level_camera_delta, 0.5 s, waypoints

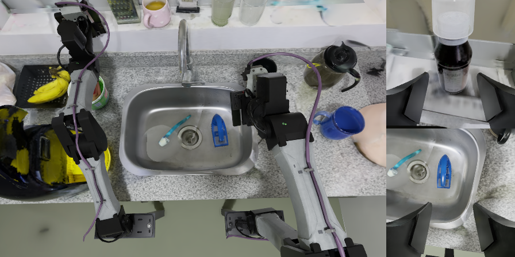R 159 624 266, -12 77 62, 98 0 19, 66. L -398 609 638, -20 -5 98, 98 0 20, 77. Camera 1001, -1 95 32, 100 1 0

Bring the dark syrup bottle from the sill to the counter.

R500500500500500500501 L497507516497500500499
